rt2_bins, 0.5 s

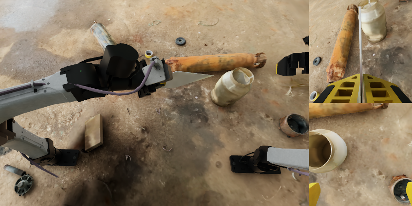R 275 -478 308, 45 0 -89, 0 -100 0, 94. L 225 -29 309, 40 -78 -48, -90 -23 -36, 1. Camera -83 -16 744, 45 3 -89, 4 -100 -1

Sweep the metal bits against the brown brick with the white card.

0 128 128 128 128 128 128 0 98 163 118 131 193 163 255
